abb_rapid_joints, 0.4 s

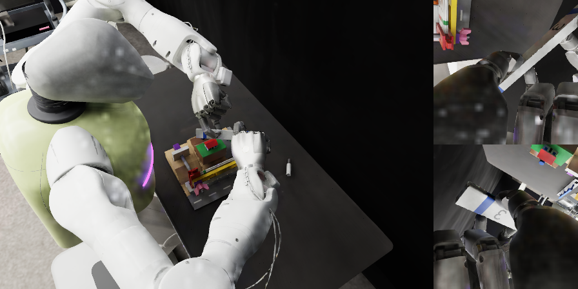R joints 123 -76 -48 114 -120 -46 12, 419 -152 319, 54 63 -56, -30 -48 -82, 24, tips -41 -76 199, -38 -108 198, -20 -74 103, 1 -77 96, 20 -84 87. L joints 124 -25 -35 96 -124 -45 26, 365 -99 315, 23 -60 -76, -50 -74 44, 8, tips -40 84 194, -39 100 194, -20 74 102, 0 76 96, 18 82 86. Camera 68 -598 1023, 30 52 -80, 86 -50 0
T_ROB_R: MoveAbsJ [123.4,-75.9,-48.5,113.8,-119.5,-46.5,11.5], vmax, fine, tool0;
T_ROB_R: g_MoveTo 24.5;
T_ROB_R: Set_thumb [-40.9,-76.2,198.8];
T_ROB_R: Set_index [-37.8,-107.8,197.7];
T_ROB_R: Set_middle [-19.7,-74.3,102.9];
T_ROB_R: Set_ring [0.9,-77.1,96.3];
T_ROB_R: Set_little [20.2,-84.0,86.6];
T_ROB_L: MoveAbsJ [123.6,-25.1,-34.5,96.1,-123.8,-45.4,26.0], vmax, fine, tool0;
T_ROB_L: g_MoveTo 8.4;
T_ROB_L: Set_thumb [-40.4,84.2,193.9];
T_ROB_L: Set_index [-39.1,100.3,194.0];
T_ROB_L: Set_middle [-19.6,73.8,101.7];
T_ROB_L: Set_ring [0.2,75.8,96.3];
T_ROB_L: Set_little [17.6,81.9,86.2];

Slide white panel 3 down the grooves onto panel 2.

T_ROB_R: MoveAbsJ [123.5,-76.1,-48.5,113.8,-119.5,-46.4,11.8], vmax, fine, tool0;
T_ROB_R: g_MoveTo 29.9;
T_ROB_R: Set_thumb [-42.0,-73.9,199.8];
T_ROB_R: Set_index [-38.3,-109.1,198.2];
T_ROB_L: MoveAbsJ [123.6,-25.1,-34.5,96.2,-123.8,-45.4,26.0], vmax, fine, tool0;
T_ROB_L: g_MoveTo 0.0;
